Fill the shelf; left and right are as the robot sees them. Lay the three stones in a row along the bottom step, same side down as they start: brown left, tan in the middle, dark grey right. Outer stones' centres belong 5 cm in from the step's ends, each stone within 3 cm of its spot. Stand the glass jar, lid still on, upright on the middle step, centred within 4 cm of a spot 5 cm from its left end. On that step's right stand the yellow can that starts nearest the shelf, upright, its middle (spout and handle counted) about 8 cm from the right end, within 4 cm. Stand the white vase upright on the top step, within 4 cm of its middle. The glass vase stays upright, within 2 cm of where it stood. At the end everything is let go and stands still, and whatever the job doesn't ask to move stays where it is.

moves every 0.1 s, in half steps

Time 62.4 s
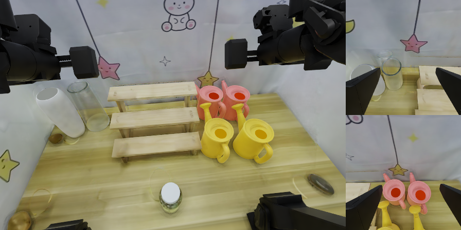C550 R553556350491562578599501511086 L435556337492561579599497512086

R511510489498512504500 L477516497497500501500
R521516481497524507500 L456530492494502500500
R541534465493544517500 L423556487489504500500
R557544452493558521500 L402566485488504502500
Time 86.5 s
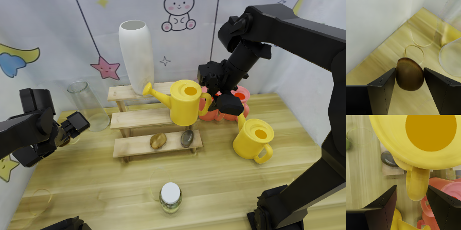C550 R531586335467594499493499600041 L410613317459582540568498573039

R562470476 L629484465500536500490
R555462447503502499500 L633484482500550500490
R536466441 L636484496500556500490
R521476450503500499500 L635482504500556500490
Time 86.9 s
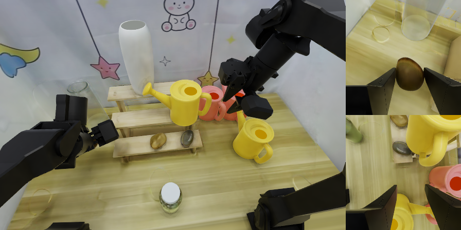C550 R540580327467594500494498600041 L433610314472582550586498551039

R509488473 L631482507499554502490
R504496491 L628480510502552501490
L601496508502540501490
L570510503500528500490
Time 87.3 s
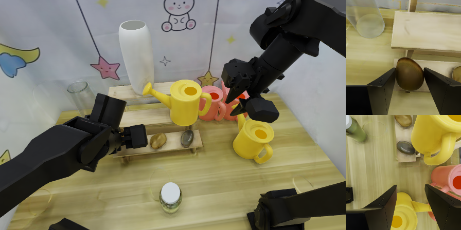C550 R541579323467595500493497600041 L459607316492581557599498517039

L534530501498512499490
L513542501
L500540500
L500530500
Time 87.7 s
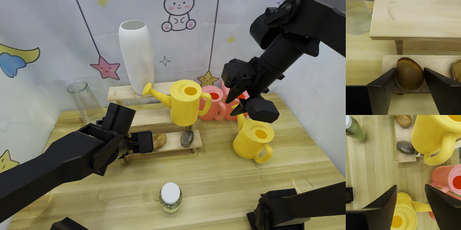C550 R541579323467595500493497600041 L462614316494582557599498513039

L500516500
L498506499
hold
hold
L499498502502500501522
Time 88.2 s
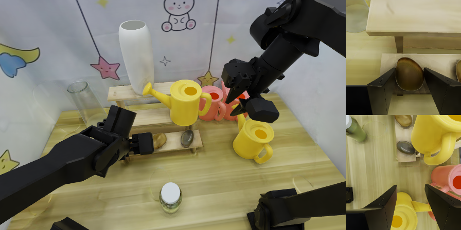C550 R541579323467595500493497600041 L462616316494582557599498513039

L500500500500500500522
L500500500500500500521
L500498500
L502478484
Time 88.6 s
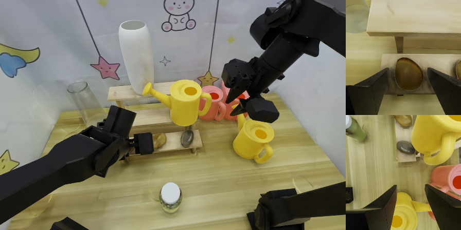C550 R541579323467595500493497600041 L462615316494582558599498513059

L505456467
L523448436500522500506
L538452414500544500506
L551462398500562500510
